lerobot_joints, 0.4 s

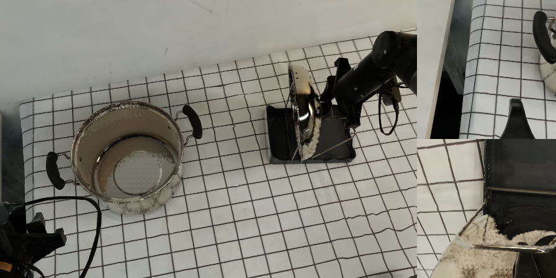R joints -3 105 -78 15 59 88, 387 -277 127, 16 21 -96, -98 17 -13, 36. L joints 7 43 -35 -5 38 5, 238 313 225, 72 4 -69, 7 -100 1, 41. Camera 17 67 835, 44 -10 -89, -22 -98 0
{"right_j1.pos": -2.7, "right_j2.pos": 104.7, "right_j3.pos": -77.5, "right_j4.pos": 15.2, "right_j5.pos": 59.1, "right_j6.pos": 88.2, "right_grip.pos": 36, "left_j1.pos": 7.5, "left_j2.pos": 43.0, "left_j3.pos": -34.6, "left_j4.pos": -5.1, "left_j5.pos": 38.4, "left_j6.pos": 4.7, "left_grip.pos": 41}

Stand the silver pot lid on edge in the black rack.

{"right_j1.pos": -2.7, "right_j2.pos": 105.5, "right_j3.pos": -77.7, "right_j4.pos": 15.5, "right_j5.pos": 59.7, "right_j6.pos": 88.3, "right_grip.pos": 0, "left_j1.pos": 7.5, "left_j2.pos": 43.0, "left_j3.pos": -34.6, "left_j4.pos": -5.1, "left_j5.pos": 38.4, "left_j6.pos": 4.7, "left_grip.pos": 42}
